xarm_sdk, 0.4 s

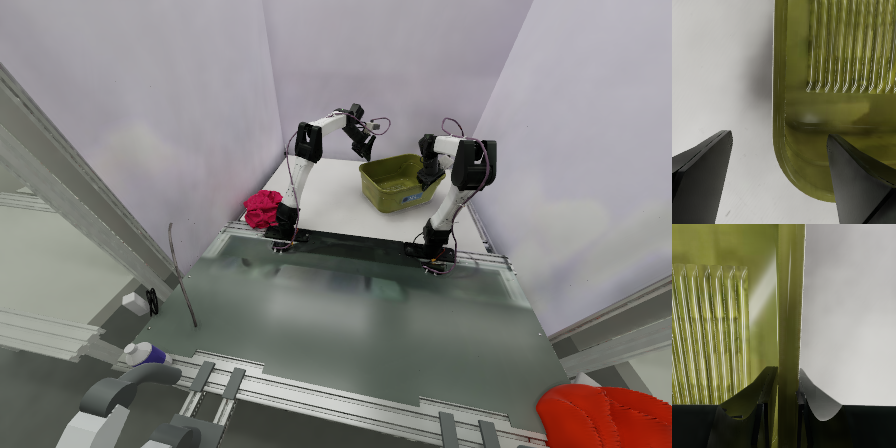R 298 -290 128, 35 -33 -88, -83 -55 -12, 8. L 445 6 192, 28 -64 -71, -82 -55 16, 66. Camera -606 -9 687, 72 11 -69, 16 -99 1
right.set_servo_cartesian([298.3, -289.8, 128.3, -172.0, -27.8, -60.3])
right.set_gripper_position(73)
left.set_servo_cartesian([445.2, 5.6, 191.8, 167.2, -42.9, -47.7])
left.set_gripper_position(593)

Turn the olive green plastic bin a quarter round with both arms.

right.set_servo_cartesian([303.2, -291.2, 132.9, -170.6, -28.8, -61.5])
right.set_gripper_position(0)
left.set_servo_cartesian([450.8, -24.5, 143.9, 167.0, -43.1, -47.9])
left.set_gripper_position(595)
